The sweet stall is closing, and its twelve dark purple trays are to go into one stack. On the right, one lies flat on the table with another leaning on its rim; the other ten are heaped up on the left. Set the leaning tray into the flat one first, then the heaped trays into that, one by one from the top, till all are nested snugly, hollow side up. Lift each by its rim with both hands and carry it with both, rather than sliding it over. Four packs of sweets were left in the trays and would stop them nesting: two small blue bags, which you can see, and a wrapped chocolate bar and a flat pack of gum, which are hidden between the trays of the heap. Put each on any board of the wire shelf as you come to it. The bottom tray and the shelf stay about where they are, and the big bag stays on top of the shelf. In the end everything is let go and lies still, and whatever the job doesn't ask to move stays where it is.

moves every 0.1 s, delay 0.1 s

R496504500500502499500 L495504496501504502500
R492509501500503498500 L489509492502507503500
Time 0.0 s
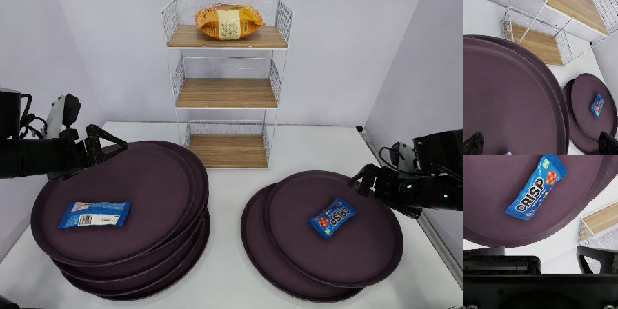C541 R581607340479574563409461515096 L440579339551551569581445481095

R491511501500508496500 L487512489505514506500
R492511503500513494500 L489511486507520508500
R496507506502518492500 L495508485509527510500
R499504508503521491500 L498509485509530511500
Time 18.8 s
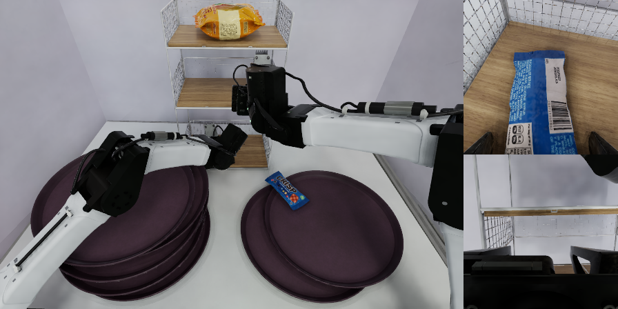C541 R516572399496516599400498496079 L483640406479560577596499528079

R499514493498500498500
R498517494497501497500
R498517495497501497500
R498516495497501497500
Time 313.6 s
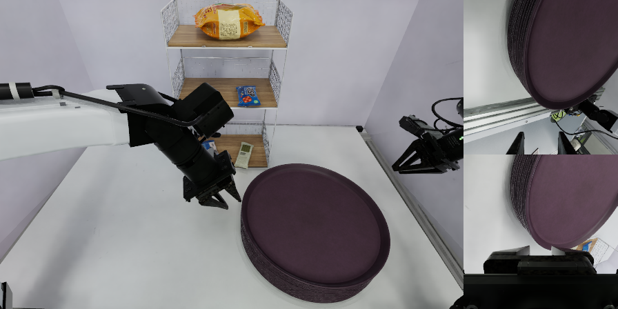C541 R600599350443580519418448476029 L502597322553585497583449524028

hold
hold
hold
hold
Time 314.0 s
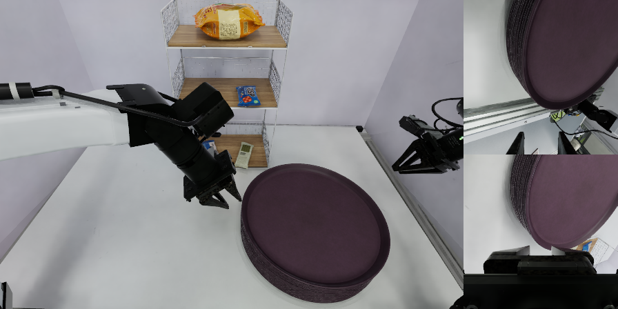C541 R600599350443580519418448476029 L502597322554584498582448523028

hold
hold
hold
hold
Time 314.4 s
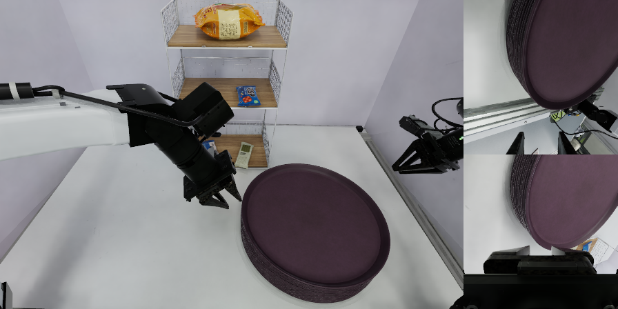C541 R600599350443580519418448476029 L502597322554584498582448523028

done
